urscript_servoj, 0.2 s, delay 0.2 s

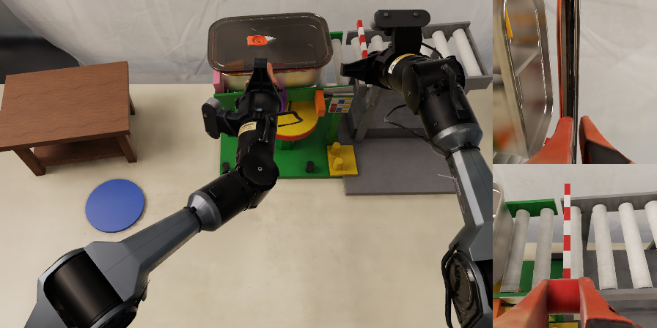R joints 7 106 -102 -5 41 9, 527 -255 304, 77 -1 -64, -1 -100 0, 22. L joints -45 120 -100 -80 -42 -22, 496 -47 318, 99 -12 -7, 8 5 100, 5. Camera -2 -8 849, 51 -1 -86, -2 -100 0
servoj([0.1194, 1.8579, -1.7806, -0.0869, 0.7101, 0.1524]) # right
rq_move(201) # right
servoj([-0.7910, 2.0886, -1.7426, -1.3994, -0.7274, -0.3754]) # left
rq_move(242) # left

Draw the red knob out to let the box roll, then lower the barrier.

servoj([0.1176, 1.8887, -1.8159, -0.0829, 0.7224, 0.1543]) # right
rq_move(255) # right
servoj([-0.7803, 2.1288, -1.7829, -1.4508, -0.6898, -0.3203]) # left
rq_move(255) # left
